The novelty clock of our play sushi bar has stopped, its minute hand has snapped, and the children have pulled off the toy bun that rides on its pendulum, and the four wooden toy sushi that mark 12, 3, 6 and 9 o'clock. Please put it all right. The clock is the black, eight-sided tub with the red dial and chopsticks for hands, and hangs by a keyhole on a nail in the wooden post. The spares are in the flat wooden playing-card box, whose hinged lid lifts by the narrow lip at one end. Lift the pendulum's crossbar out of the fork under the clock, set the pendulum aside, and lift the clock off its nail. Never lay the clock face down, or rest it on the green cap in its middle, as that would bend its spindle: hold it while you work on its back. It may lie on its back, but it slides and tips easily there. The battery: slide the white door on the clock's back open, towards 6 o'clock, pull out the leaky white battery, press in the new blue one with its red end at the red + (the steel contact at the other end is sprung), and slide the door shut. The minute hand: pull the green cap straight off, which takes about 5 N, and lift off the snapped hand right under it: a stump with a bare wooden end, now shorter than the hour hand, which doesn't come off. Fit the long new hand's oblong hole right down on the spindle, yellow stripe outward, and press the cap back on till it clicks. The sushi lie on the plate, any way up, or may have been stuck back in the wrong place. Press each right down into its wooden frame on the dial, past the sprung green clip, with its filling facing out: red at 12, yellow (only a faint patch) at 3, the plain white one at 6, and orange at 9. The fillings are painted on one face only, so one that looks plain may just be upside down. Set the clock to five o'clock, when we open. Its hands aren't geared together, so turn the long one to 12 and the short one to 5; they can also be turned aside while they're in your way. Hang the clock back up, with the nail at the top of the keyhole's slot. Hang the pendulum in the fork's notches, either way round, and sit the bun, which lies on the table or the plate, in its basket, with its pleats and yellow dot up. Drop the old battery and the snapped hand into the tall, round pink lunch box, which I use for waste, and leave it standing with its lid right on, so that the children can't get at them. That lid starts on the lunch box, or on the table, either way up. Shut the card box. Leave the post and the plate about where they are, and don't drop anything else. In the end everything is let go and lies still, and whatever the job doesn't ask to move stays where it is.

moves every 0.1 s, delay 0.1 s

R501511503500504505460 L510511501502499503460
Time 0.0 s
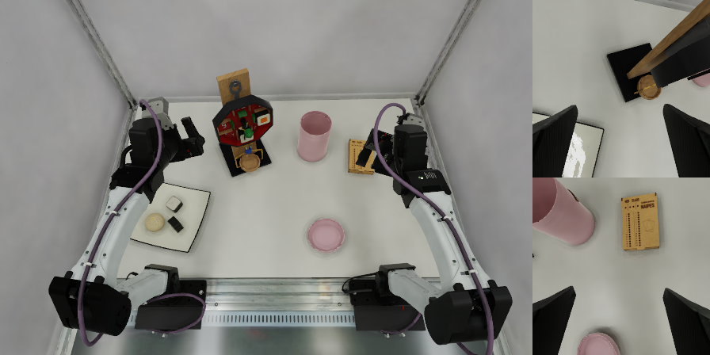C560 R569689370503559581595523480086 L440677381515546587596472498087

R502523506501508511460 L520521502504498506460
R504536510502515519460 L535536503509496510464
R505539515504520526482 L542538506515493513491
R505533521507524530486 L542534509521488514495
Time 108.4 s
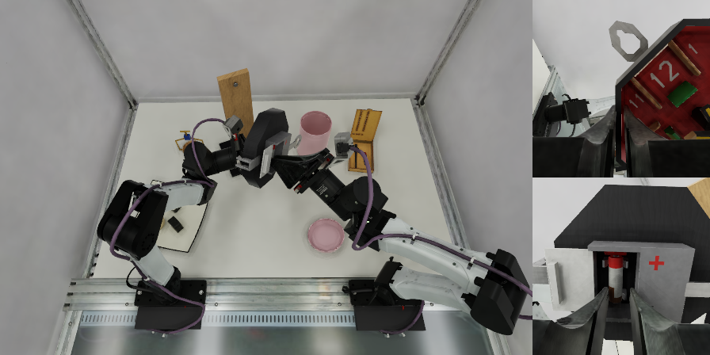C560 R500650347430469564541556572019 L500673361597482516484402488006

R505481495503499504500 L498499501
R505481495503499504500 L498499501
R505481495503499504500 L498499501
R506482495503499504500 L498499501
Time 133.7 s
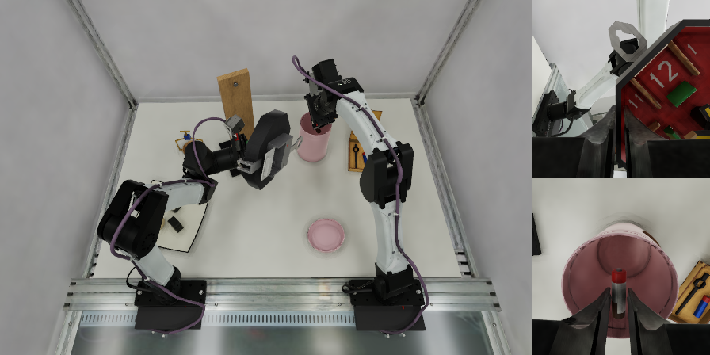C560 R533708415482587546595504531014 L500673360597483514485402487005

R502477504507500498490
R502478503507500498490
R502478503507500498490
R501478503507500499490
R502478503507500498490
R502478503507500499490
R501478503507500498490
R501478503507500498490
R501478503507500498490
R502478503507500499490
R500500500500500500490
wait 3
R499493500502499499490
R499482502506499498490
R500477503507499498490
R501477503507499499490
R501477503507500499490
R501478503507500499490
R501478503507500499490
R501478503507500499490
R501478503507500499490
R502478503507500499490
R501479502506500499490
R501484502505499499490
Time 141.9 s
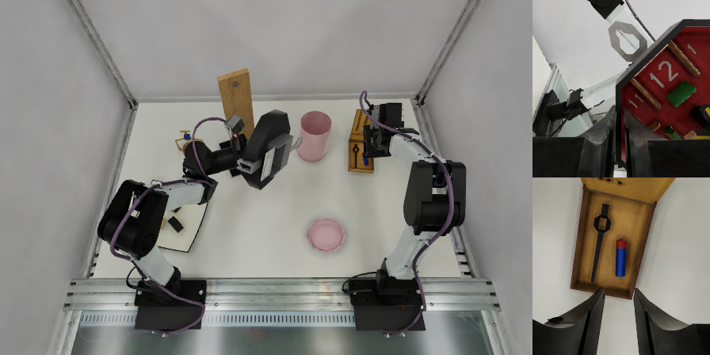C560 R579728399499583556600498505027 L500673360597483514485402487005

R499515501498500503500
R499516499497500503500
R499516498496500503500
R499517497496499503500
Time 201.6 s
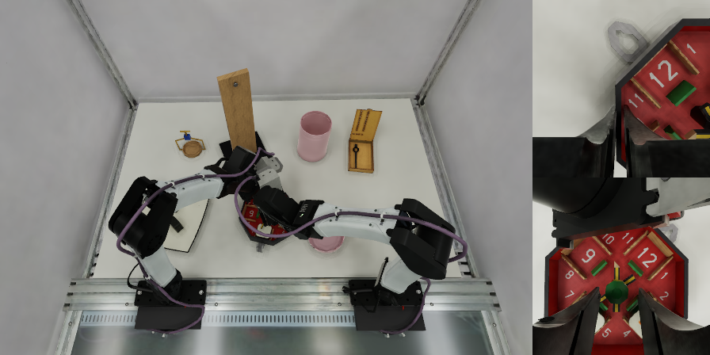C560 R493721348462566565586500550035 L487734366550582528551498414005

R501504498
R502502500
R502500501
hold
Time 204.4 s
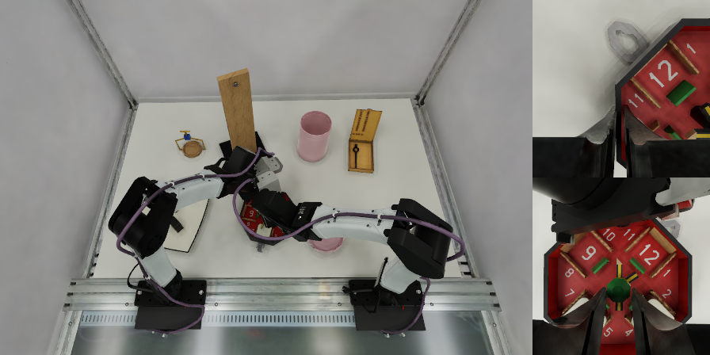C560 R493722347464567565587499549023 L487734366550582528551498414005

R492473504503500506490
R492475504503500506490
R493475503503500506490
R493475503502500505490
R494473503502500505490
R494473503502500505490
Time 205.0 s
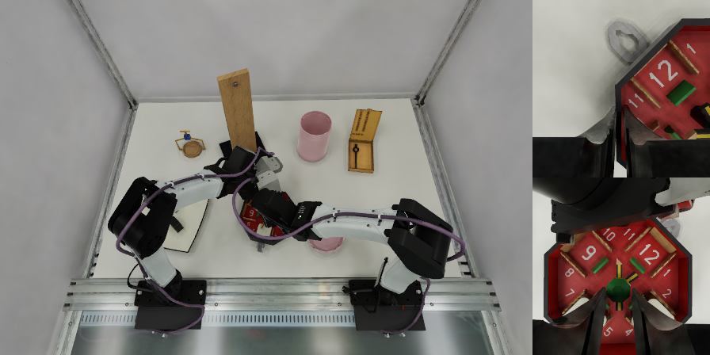C560 R493722347464567565587499549023 L487734367551582528551498414005

R494472503502500505490 L499502500
R494471503502500505490 L499502500
R495471502502499505490 L498502501
R495471502502499505490 L497503501
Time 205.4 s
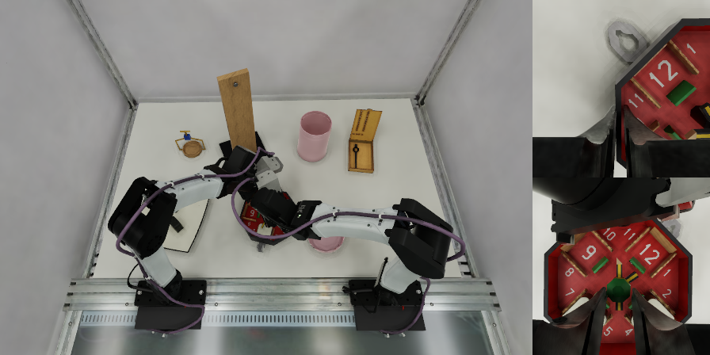C560 R494722347465568565587498549023 L488734366552581528550497414005

R495473502502499505490 L497503501
R495474503502499505490 L496503501
R495475503502500505490 L496503501
R495476502502499504490 L496503502501499503496
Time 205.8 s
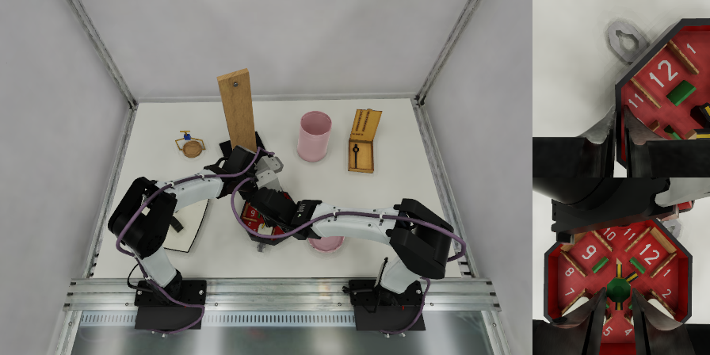C560 R494721347466568564587497549023 L488733366553581527550497413005

R495477502502499504490 L495503502501499503496
R496478502502499504490 L495503502501499503496
R496479502502499504490 L495503502501499503496
R496479502502499503490 L495503502501499503496
R496480502502499503490 L495503502501499503496
R497480502502500503490 L495503502501499503496
R497479502502499503490 L495503502501499503496
R497479502502499503490 L495503502
R497478502502499503490 L495503501
R496477502502499503490 L496503501
R496475502502499503490 L496503501
R496474502502499503490 L496503501
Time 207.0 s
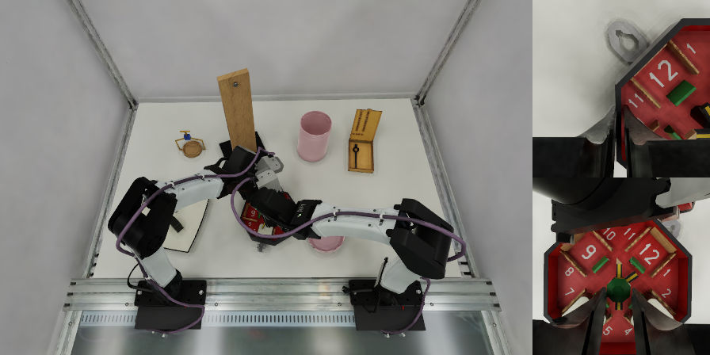C560 R494721347466569564587497549023 L488733366553581527550497413005

R496473502502499504490 L495503501
R496473502502499504490 L495503501
R495472502502500504490 L495504501
R495471502502499504490 L495504501
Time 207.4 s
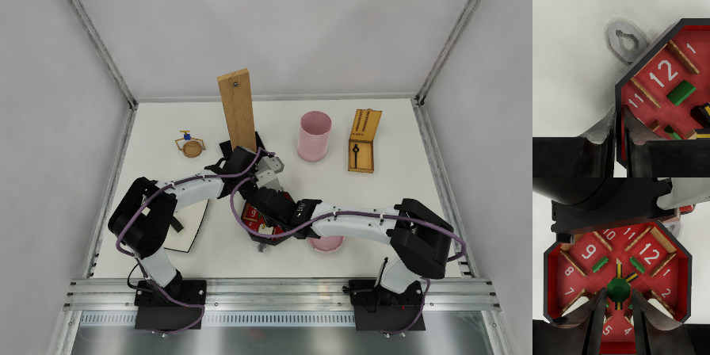C560 R494721347467569564587496549023 L489733366553580527550497413005

R495471502502499505490 L494504502
R495472503503499505490 L494504502
R494472503503499505490 L494505502
R494472503503499505490 L494505502
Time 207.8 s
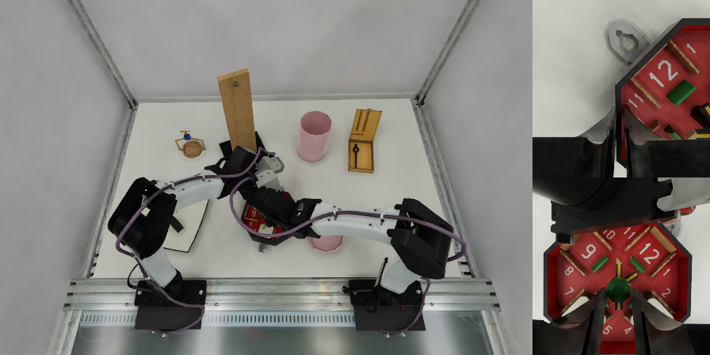C560 R495721347467570564587496549023 L489733366553580527549497413005

R494472503503499505490 L494505502
R494472503503499505490 L494505502
R494472503503499505490 L494505502
R494473503503499505490 L493505502500498503496
R497483501501499504490 L497504499
R502503498 L502503495496501498496
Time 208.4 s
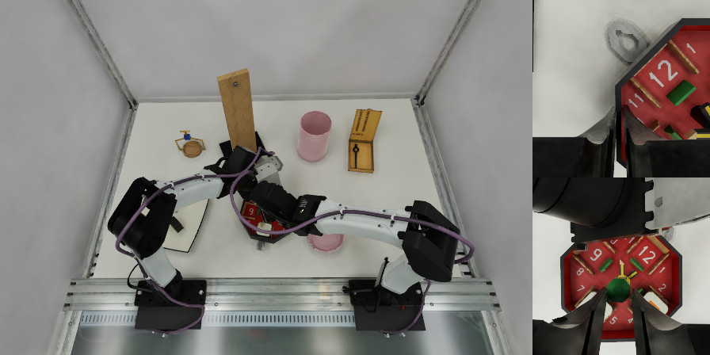C560 R492709348461563567587502549023 L486733369548582532553503415005

R505518497497499495490 L506503492496503497496
R505520497497499494490 L506503492496503497496
R504519497497499495490 L506503492496503497496
R504519497497499495490 L506503492495503497496
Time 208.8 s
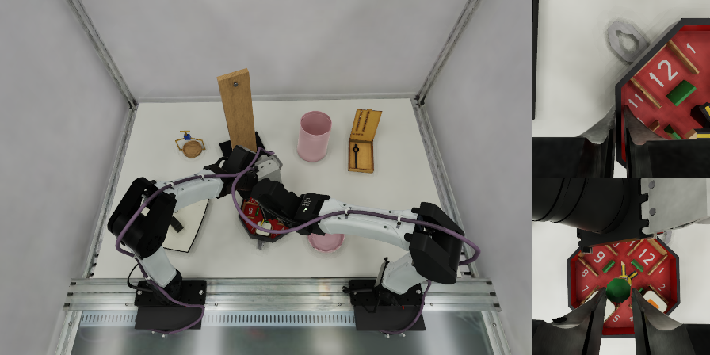C560 R492709348461563567587502549023 L486733369548582532553503415005

R504519497497499495490 L506503492495503497496
R504519497497499495490 L505503492496503497496
R504519497497499495490 L505503492496503497496
R504518497497499495490 L506503492496503497496
R504518497497499495490 L506503492496503497496
R504516497498499496490 L505503492495503497496
R503513498498499497490 L505503492496503497496
R503511498498499497490 L506503492496503497496
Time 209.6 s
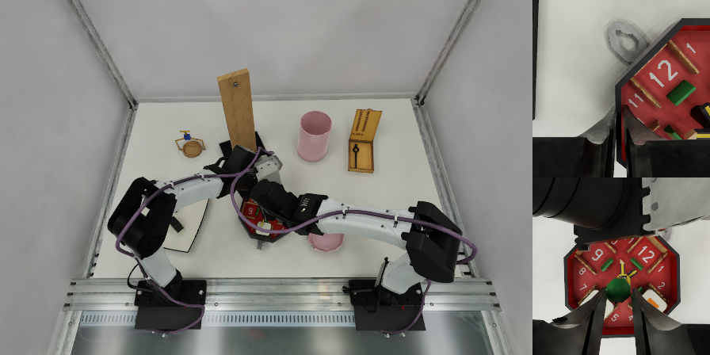C560 R492711348463565566587500549022 L486733369548582532553503415005

R502510498 L505503492496503497496
R502510498 L506503492496503497496
R502510498 L506503492496503497496
R502510498 L506503492496503497496
R502509498 L506503492496503497496
R502507498 L506503492496503497496
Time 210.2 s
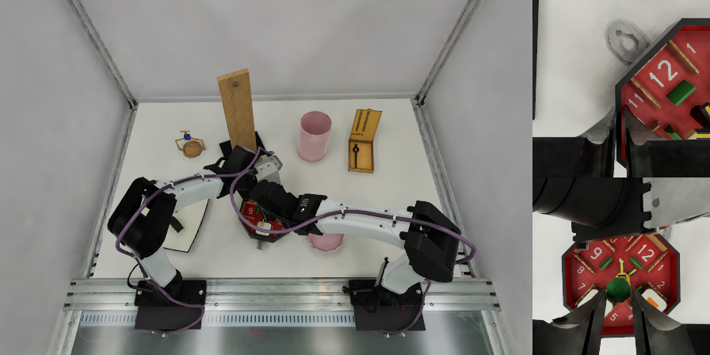C560 R493712348463566566587499549022 L486733369548582532553503415005

R502506498 L505503492496502497496
R502505498 L505503493496502497496
R502505498 L504503494496502498496
R502505498 L503503495497502498496
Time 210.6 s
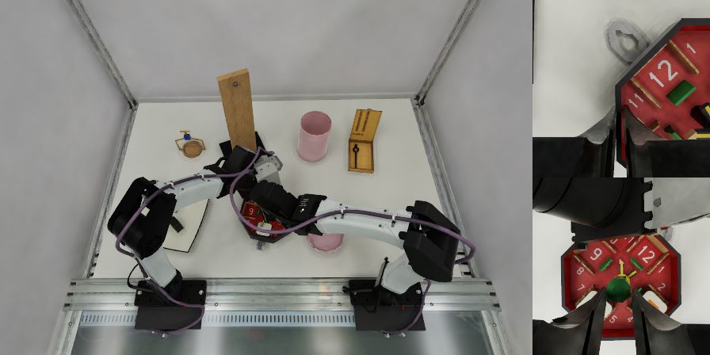C560 R493712348463566566587499549022 L486733368549581531552501414005

R502505498 L502503495497501499496
R502505498 L502503496
R501504499 L501503496
R500503499 L501503496
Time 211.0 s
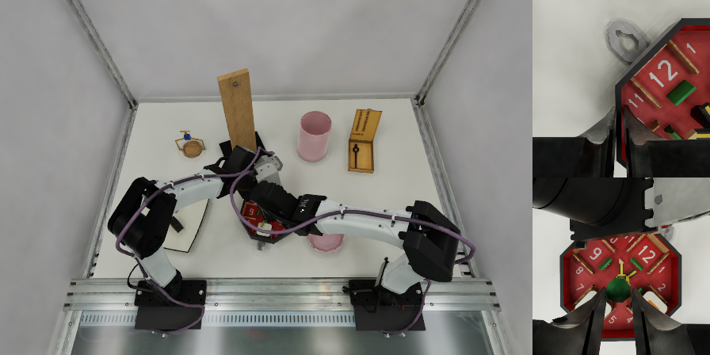C560 R493713347464567565587499549022 L487733368550581530551501414005

R500501500 L501503496
L501503496
L501503496
L501503496
L501502497
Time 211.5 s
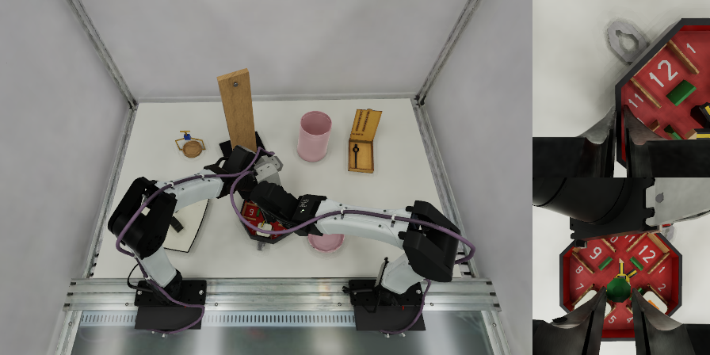C560 R493713347463567565587499550022 L487734367550582529551500414005

L501501498
hold
hold
hold
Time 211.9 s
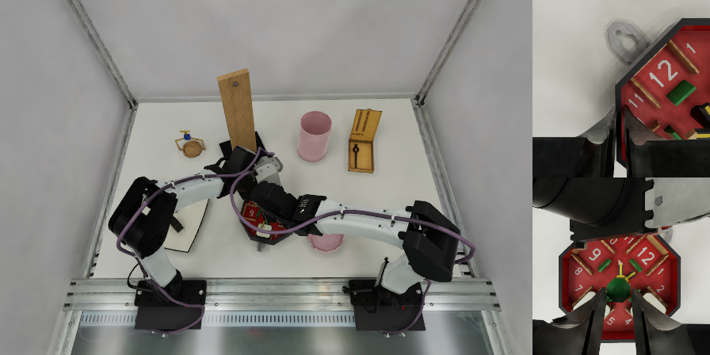C560 R493713347464567565587499550022 L487734367550582528551499414005

R500491501
R500482501
R516482503
R528480507500501502490
R543487517500501503490
R555497526
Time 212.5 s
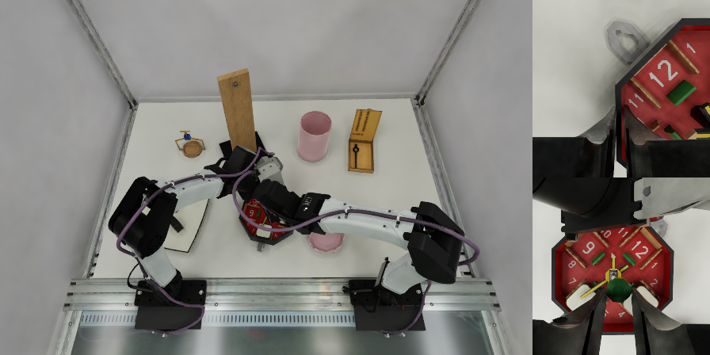C560 R498712347465569564587498550022 L487734367550582528551499414005

R555509534
R547514539501497503490
R535514545503494505490
R526512550506493507490
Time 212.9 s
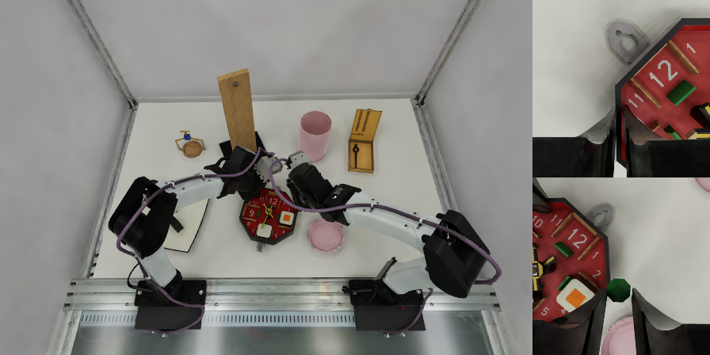C560 R519719357471573562590498544022 L487734367550582528551499414005

R512518549508492507490
R501527546508492506490
R492530532508493505490
R488525522508494506490
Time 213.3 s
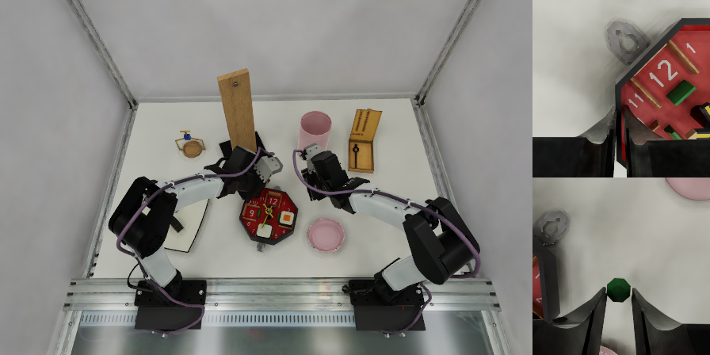C560 R528732369469574560588499547022 L487734367550582528551498414005

R488507516509496506490
R489493516509498507490
R490485516509499506490
R492485514508499506490
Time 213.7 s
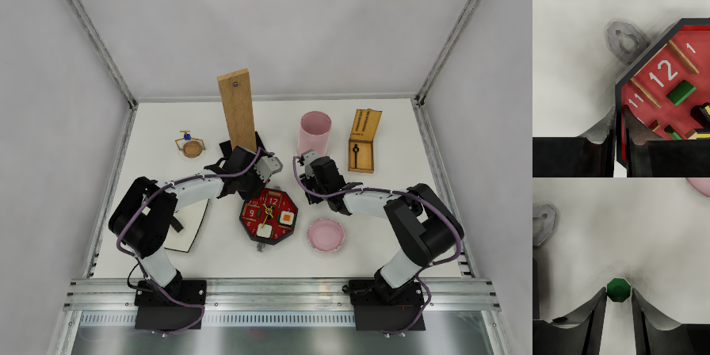C560 R526737371466571561587500550022 L487734367550582528551498414005

R494488511506500504490
R495489509505500504490
R496491508504500503490
R497491508504500503490
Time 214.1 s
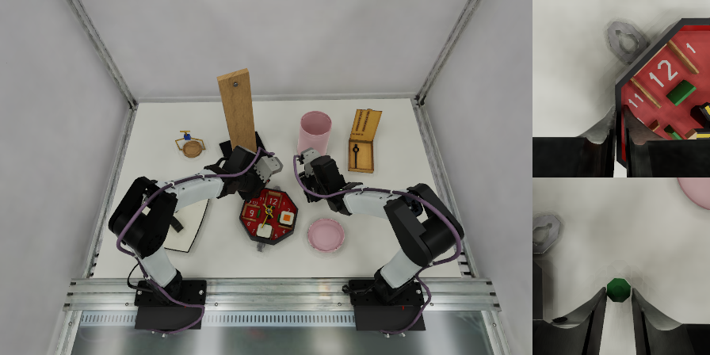C560 R526736372465570562587499550022 L487734367550582528551498414005

R497491508504500503490
R497491508504500503490
R497491508504500503490
R497491508504500503490
R497491507503500503490
R497493505503500503490
R498494504
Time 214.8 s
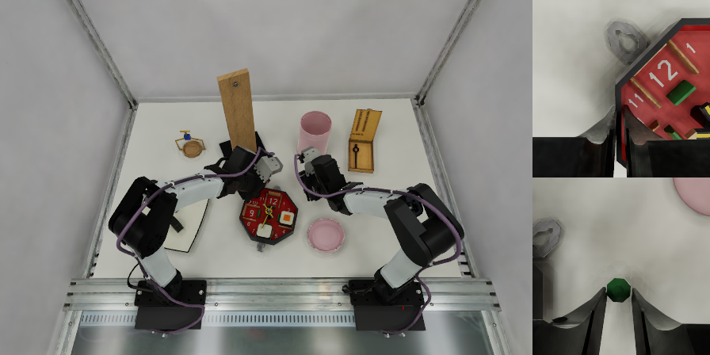C560 R526736373464568563587500550022 L487734367550582528551498414005

R498495503
R498496502
R499497501
R499497500
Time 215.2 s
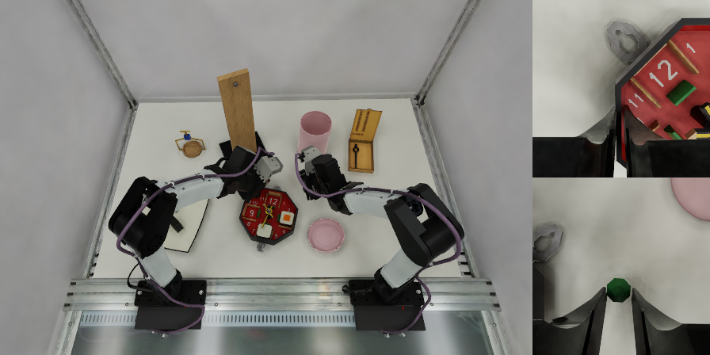C560 R525735373463567564587500550022 L487734367550582528551498414005

R499497500
R499498500
R499497500
R499498500
R499498500
R499498500
R499498500
R499498500
R500498500
R500502500
R500506500
R499509500
R500509500
R500510500
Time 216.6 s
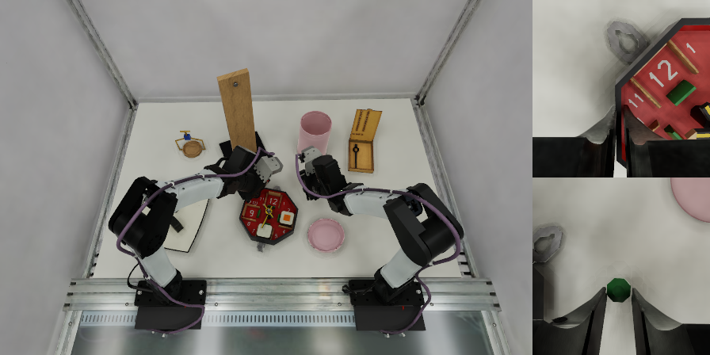C560 R525736374462566565587500550022 L487734367550582528551498414005

R500510500
R500511500
R500513499
R500510499
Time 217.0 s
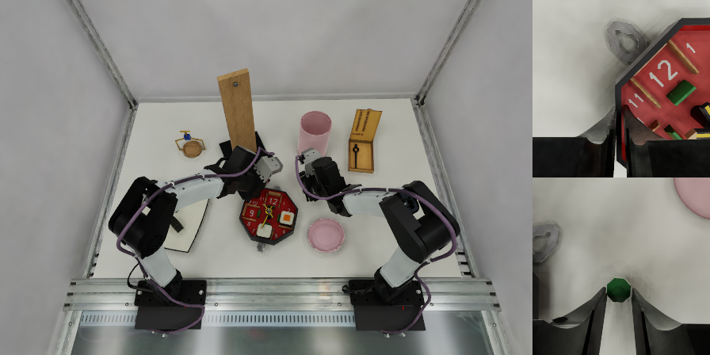C560 R525738374462566565587500550022 L487734367550582528551498414005

R500506500
R499502501
R499502501
R500503500
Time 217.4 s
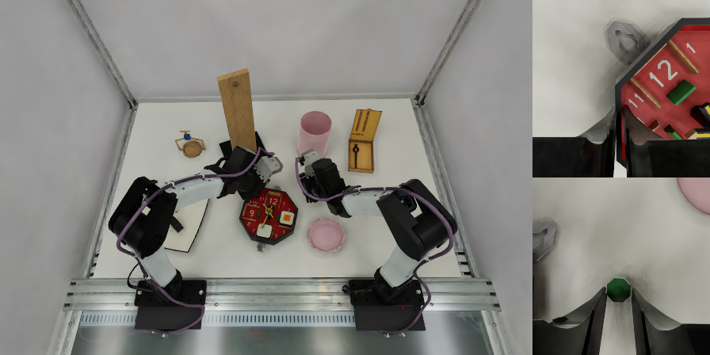C560 R525739373462566565587500550022 L487734367550582528551498414005

R500503500
R500503500
R500503499
R500503499
R500503499
R500503499
R500503499
R500503499
R500503499499500499531
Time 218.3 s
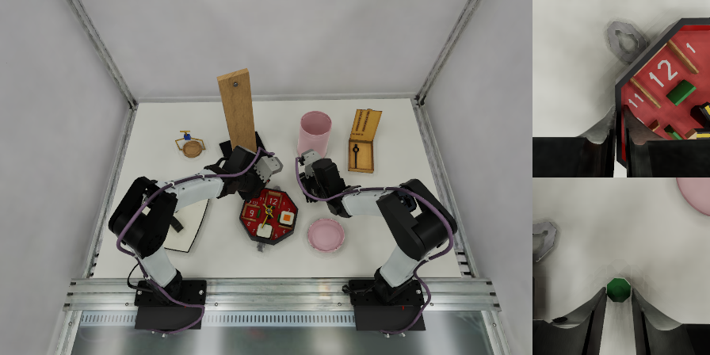C560 R525739374462566565587500550022 L487734367550582528551498414005

R500502500499500499531
R500501500499500500529
hold
hold
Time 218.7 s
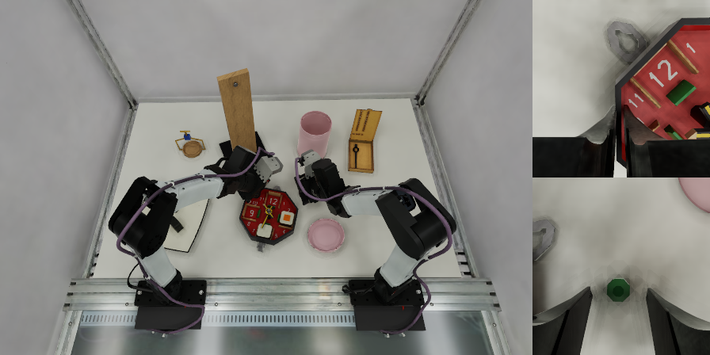C560 R525740373462566565587500550052 L487734367550582528551498414005

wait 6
R499492502502500500500
R498484504504500502500
R495478509505500503500
R492471514507501504500
R492473513506500503500
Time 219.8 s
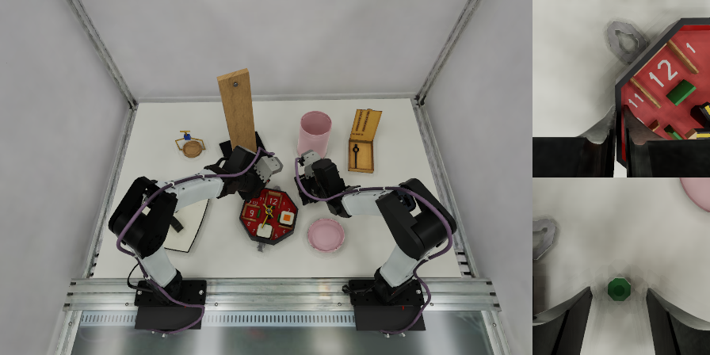C560 R525739373462566565586501550052 L487734367550582528551498414005

R494478510505500503500
R497485505503500501500
R500490501
R500490501
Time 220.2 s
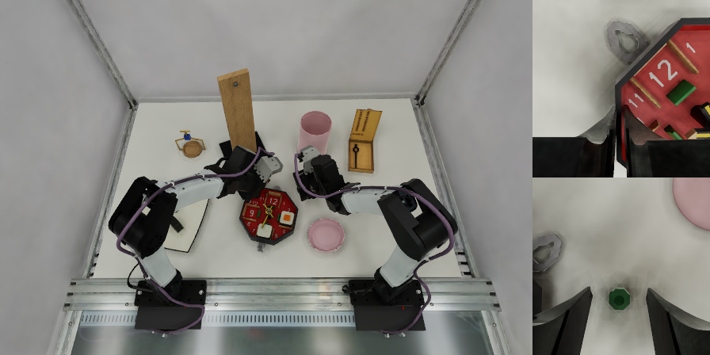C560 R524737376461564566586501550052 L487734367550582528551498414005

R499489501
R500490501502501501500
R500490500
R501482500501500500500
R501473499
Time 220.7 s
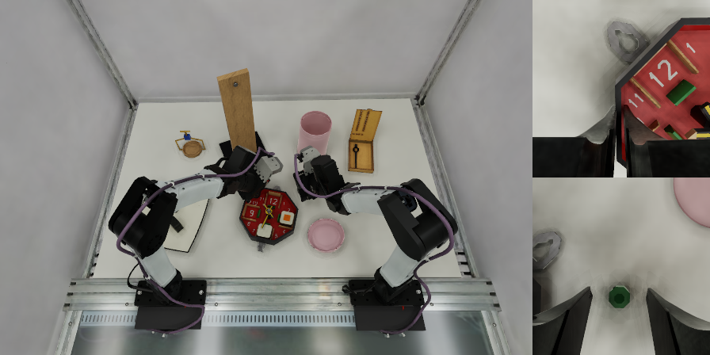C560 R524737375462565565586501550052 L487734367550582528551498414005

R500463499501499500500
R499456500502497500500
R497460488499488497500
R496468474495478493500
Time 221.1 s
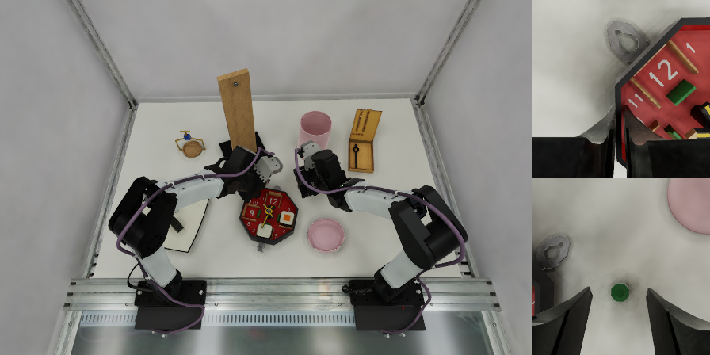C560 R523727375460565565585500552052 L487734367550582528551498414005

R493476456491470489500
R491480444490465487500
R488484435489462487500
R485487428489460487500
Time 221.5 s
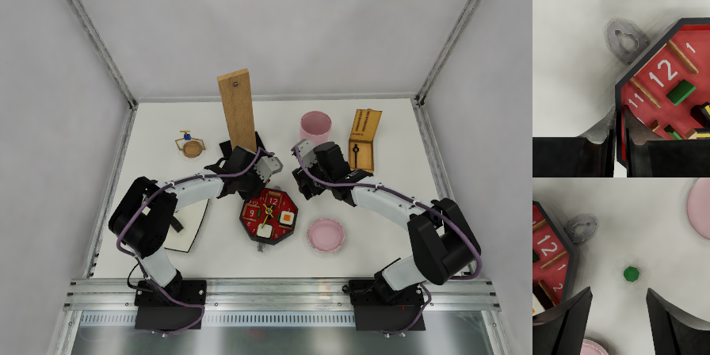C560 R522720365452573548569498573052 L487734367550582528551498414005

R482493427488459487500
R482497429488460487500
R482508448491468490500
R482518465493476492500
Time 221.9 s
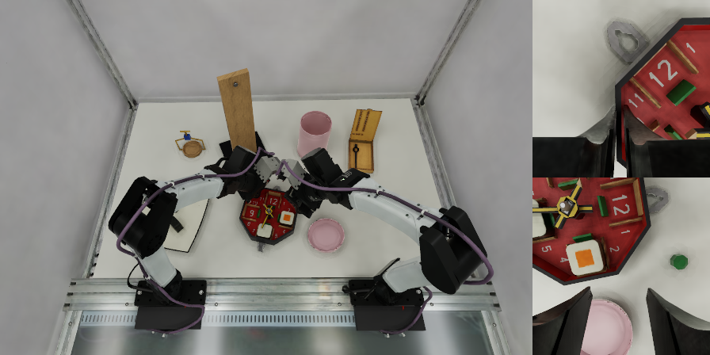C560 R516718349448582524542500591052 L487734367550582528551498414005

R488518481495485495500
R493512489497491497500
R495500493499494500500
R495495494500496501500
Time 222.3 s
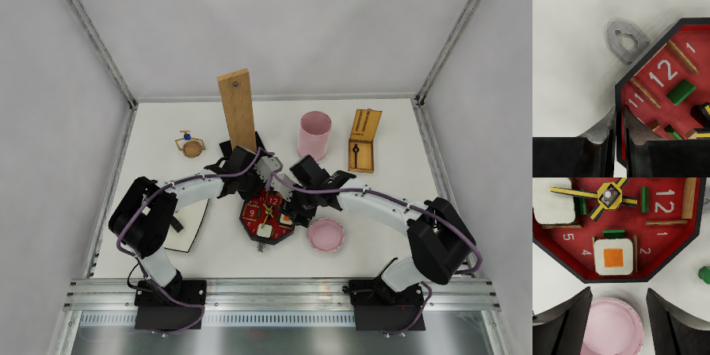C560 R514724343451586513529503596052 L487734367550582528551498414005

R495495494500496501500
R495495494500497501500
R495495494500497501500
R495495494500497501500
R496495494500497501500
R496495495500497501500
R496495495500497501500
